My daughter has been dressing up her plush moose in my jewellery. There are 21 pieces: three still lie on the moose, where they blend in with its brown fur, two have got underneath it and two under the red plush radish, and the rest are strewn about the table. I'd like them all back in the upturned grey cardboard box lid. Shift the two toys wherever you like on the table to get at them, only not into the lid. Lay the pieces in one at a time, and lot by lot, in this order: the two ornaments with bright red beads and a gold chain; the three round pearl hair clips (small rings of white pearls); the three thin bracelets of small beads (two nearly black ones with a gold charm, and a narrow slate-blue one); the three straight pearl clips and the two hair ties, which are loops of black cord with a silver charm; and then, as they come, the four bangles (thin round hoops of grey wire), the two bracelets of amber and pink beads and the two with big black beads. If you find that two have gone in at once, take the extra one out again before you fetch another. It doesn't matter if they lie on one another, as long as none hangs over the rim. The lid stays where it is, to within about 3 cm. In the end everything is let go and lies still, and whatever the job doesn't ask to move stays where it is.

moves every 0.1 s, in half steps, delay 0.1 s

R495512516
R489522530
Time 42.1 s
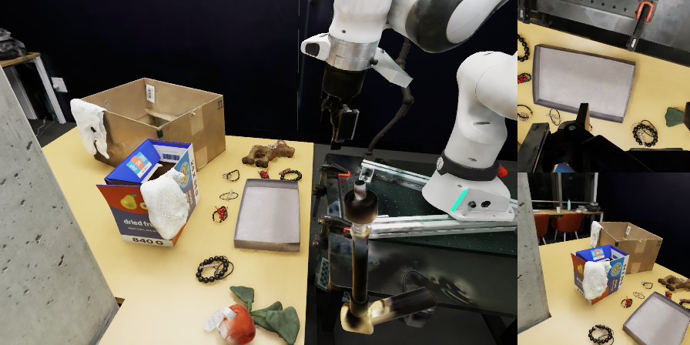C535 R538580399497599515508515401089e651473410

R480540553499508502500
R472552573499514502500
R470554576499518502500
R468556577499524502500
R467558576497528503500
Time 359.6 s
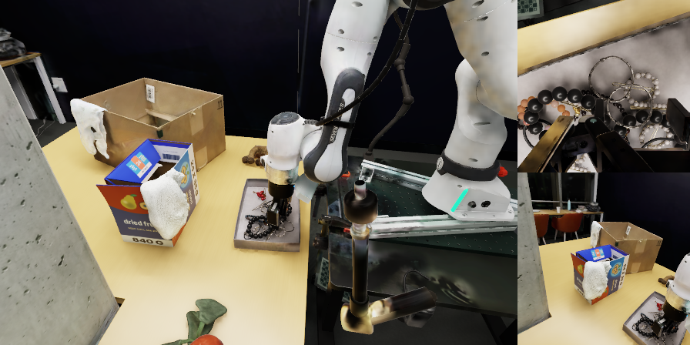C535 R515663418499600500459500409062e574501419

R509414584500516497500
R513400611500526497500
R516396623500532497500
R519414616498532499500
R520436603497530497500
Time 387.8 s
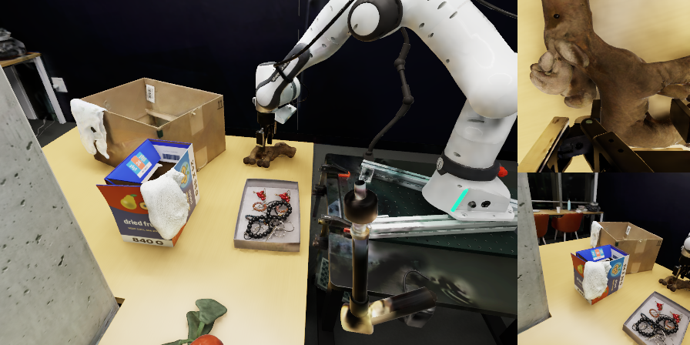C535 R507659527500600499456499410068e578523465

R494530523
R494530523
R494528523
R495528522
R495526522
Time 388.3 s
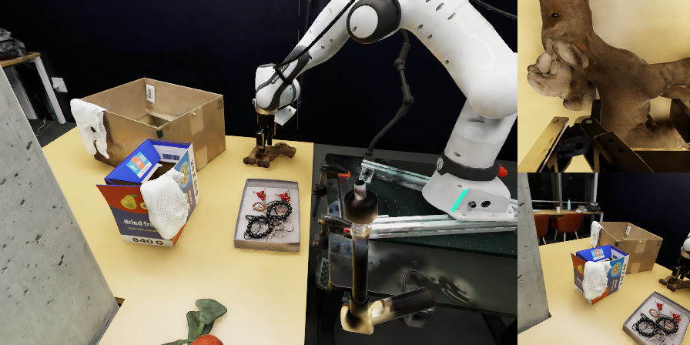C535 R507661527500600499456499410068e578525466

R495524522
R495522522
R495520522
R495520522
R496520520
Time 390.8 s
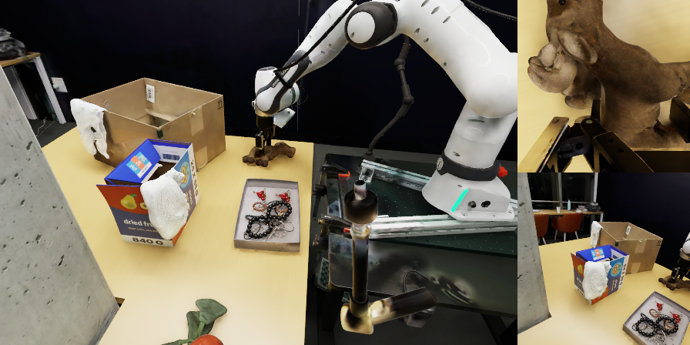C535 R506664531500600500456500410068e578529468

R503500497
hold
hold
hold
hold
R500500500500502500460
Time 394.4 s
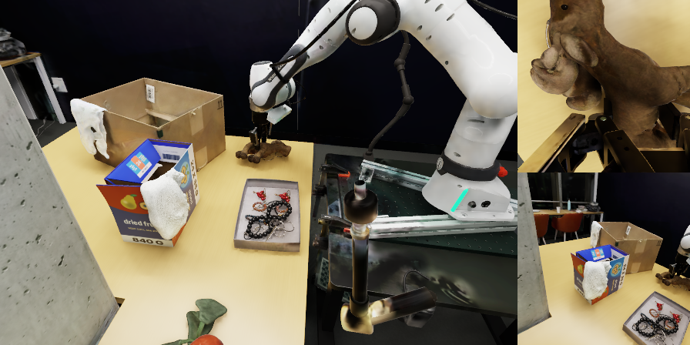C535 R500657526499600500444500417048e577525464

R486478425498540496490
R491486428498542499490
R495486442498536499490
R497496446498534499490
R498502455500532500490
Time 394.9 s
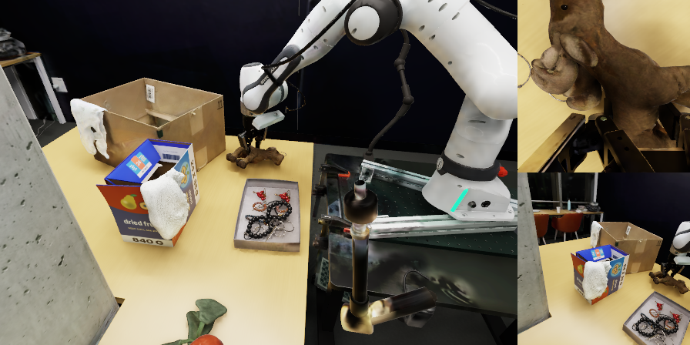C535 R492656513500600500426500432048e572523457

R499506460500530500490
R504504473500522500490
R504510483500514500490
R508516491502508501490
R507520495
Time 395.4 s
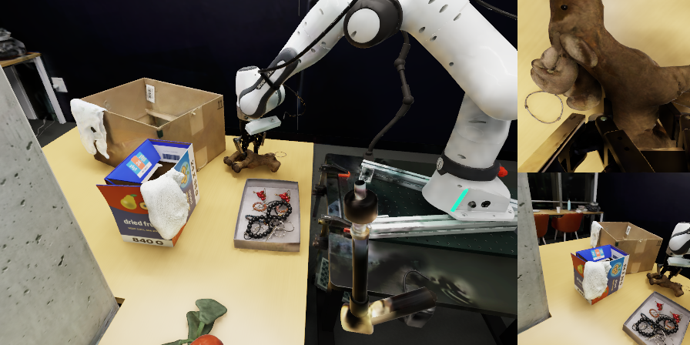C535 R491658507501600499418501443048e570524453

R505518497
R504516498
R501514498
R500512500
R499512502
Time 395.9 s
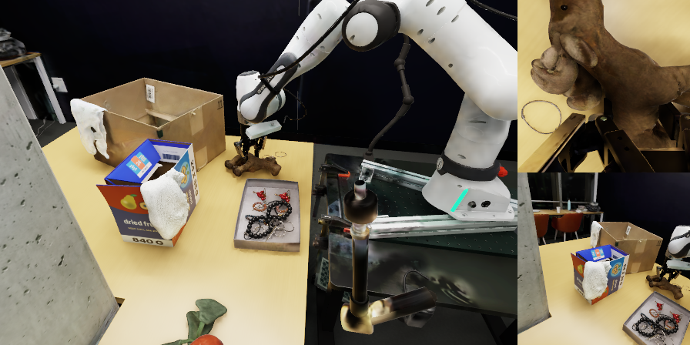C535 R491661506502600499417501444048e569525453

R499512502
R497508503500502503515
R497504503500502503515
R497500503500502503516
R497500503500502503509
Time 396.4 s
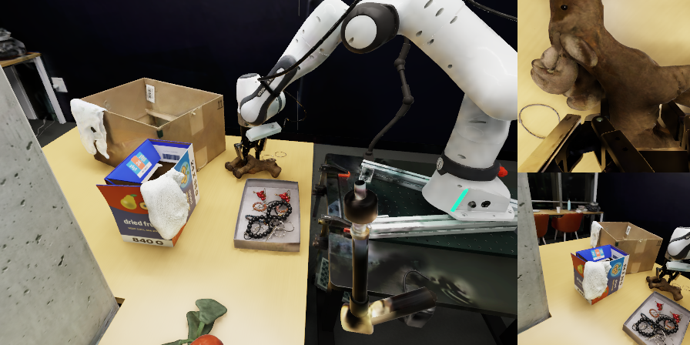C535 R491663506502600500417501444058e569526453

hold
hold
hold
hold
hold
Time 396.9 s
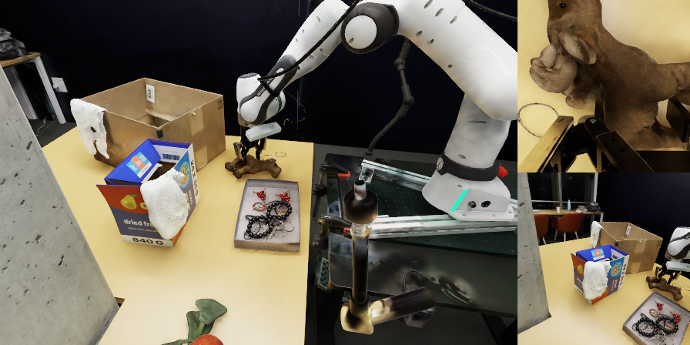C535 R491663506501600499417501444063e569527453

hold
hold
hold
hold
hold
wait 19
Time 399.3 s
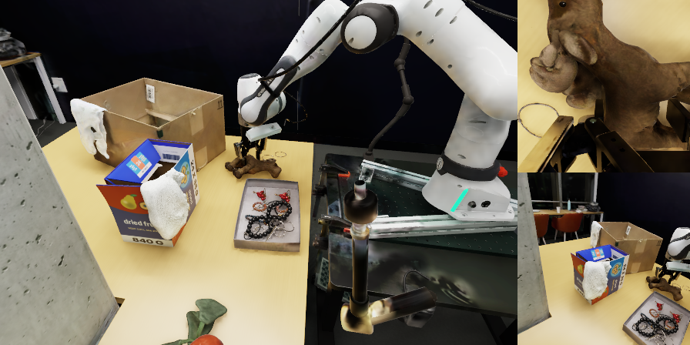C535 R491663506501600500417500444063e569526453

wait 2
R500480500
R500462500500498500500
R505426504500492500500
R512396507500484500500
R534412528498480499462
R558436546498480496462
R573468559499480494466
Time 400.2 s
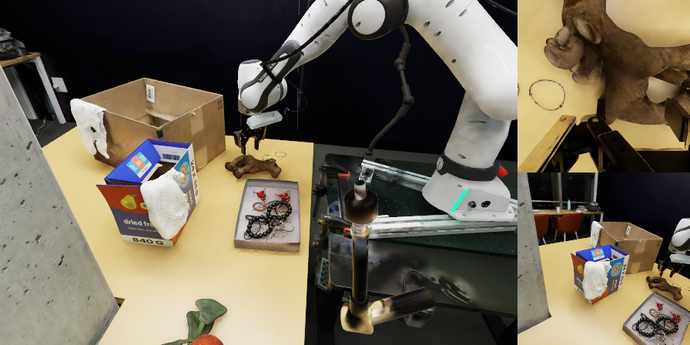C535 R491650509498600501420498440055e572519453

R580492567499480494475
R577502570499480494484
R570502569499480494493
R546500548501484496500
R540498543501486496500
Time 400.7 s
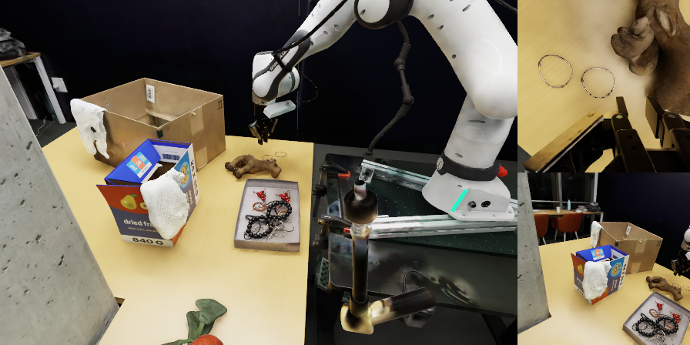C535 R504648522499600499426499433025e578514459

R534498538501486496500
R534498538501486496500
R534498538501488496500
R530498532501488496500
R524498527501490496500
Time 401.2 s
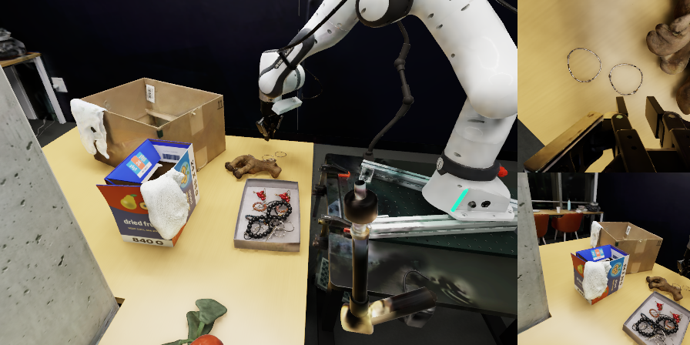C535 R510648529499600499430499429025e581514462

R518502519501492496500
R515506517501494496500
R513510516501494496500
R513514516501494496500
R515516517
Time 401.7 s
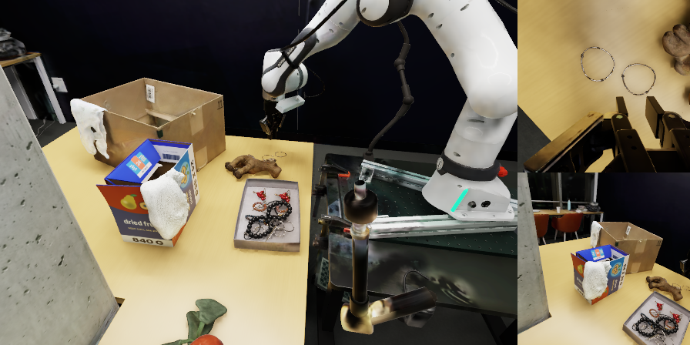C535 R513648532499600499431499427025e583514464

R510516516
R507514513
R501514511
R500512510
R500512510
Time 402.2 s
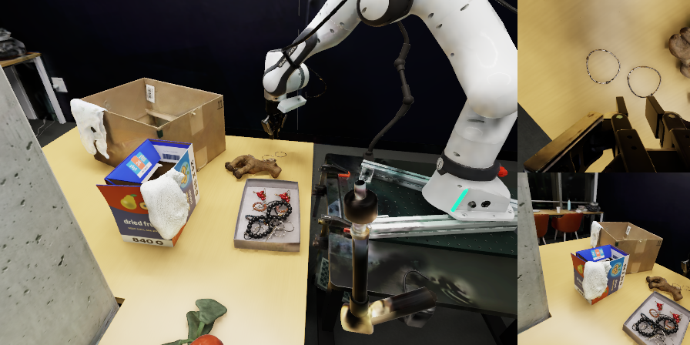C535 R515649533499600499432498427025e583515465

R500512510
R500512510
R497510510
R494506511
R494502508
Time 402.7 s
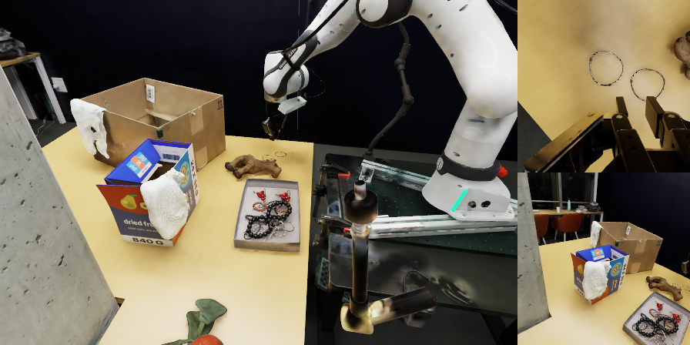C535 R516650533501600500433500426025e583515465

R495500503
hold
hold
hold
hold
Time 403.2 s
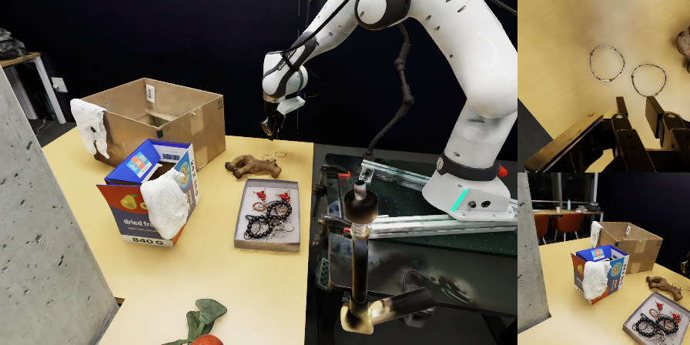C535 R514651534500600500433500425025e582517465

hold
R496512499500486500500
R487526500500470500500
R483540499499456502500
R479552501499448502500
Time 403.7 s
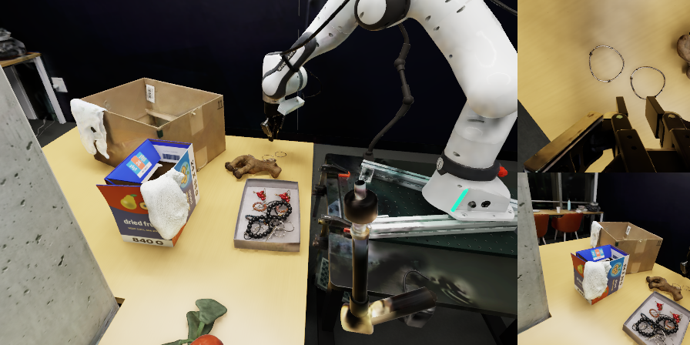C535 R514651534501600500437500422025e582517466

R482558503500450503500
R483562505500452503500
R485560506502466504500
R485556509502480504500
R485542509505490504500
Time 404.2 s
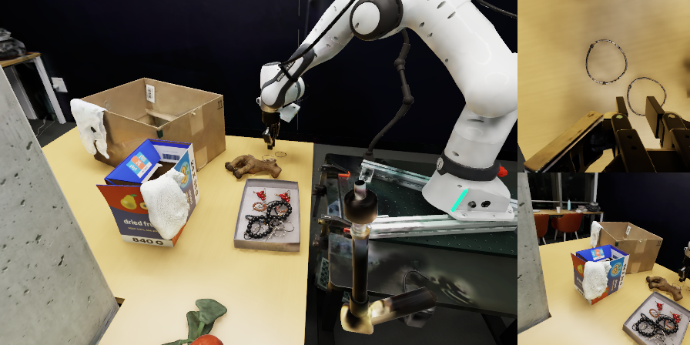C535 R513662532502600498462499408025e581525469

R487536510505494504500
R487530510505494504500
R488522508503496505500
R488520508503496505500
R489520507503496505500
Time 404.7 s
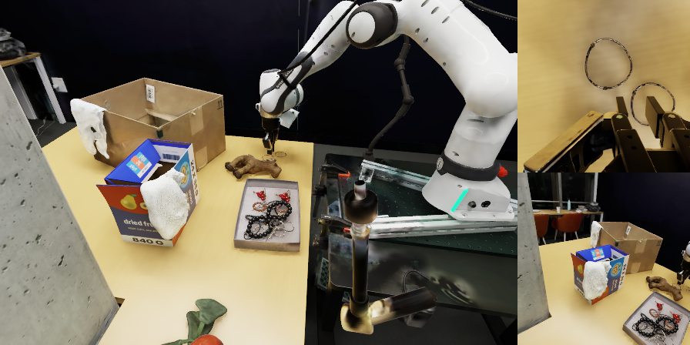C535 R512667532502600498464499407025e580530471

R491520505503496505500
R491518505503496505500
R492516504503496505500
R492514504503498505500
R493512505505498504500
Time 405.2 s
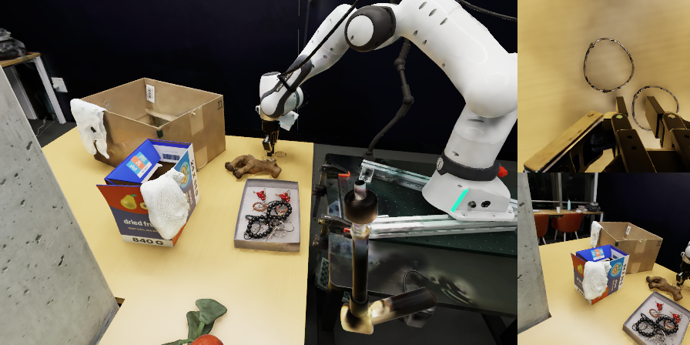C535 R512670532502600498464499407025e580531471

R495510503
R493508505
R493506505
R493504505
R493504505
R493504505
